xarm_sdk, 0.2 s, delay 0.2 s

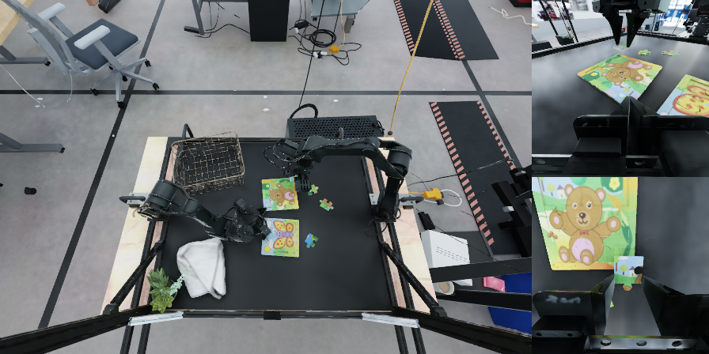R 154 -122 41, 0 9 -100, 100 3 0, 39. L 11 25 13, 62 -68 -39, -74 -68 0, 0. Camera -247 14 910, 42 0 -91, 0 -100 0
right.set_servo_cartesian([153.7, -121.9, 41.1, 179.8, -5.3, 92.0])
right.set_gripper_position(419)
left.set_servo_cartesian([11.4, 25.1, 12.8, 179.7, -67.2, -47.2])
left.set_gripper_position(0)

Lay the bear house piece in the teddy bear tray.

right.set_servo_cartesian([69.0, -40.8, 34.2, 180.3, -5.4, 92.6])
right.set_gripper_position(386)
left.set_servo_cartesian([11.4, 25.0, 12.9, 179.7, -67.1, -47.2])
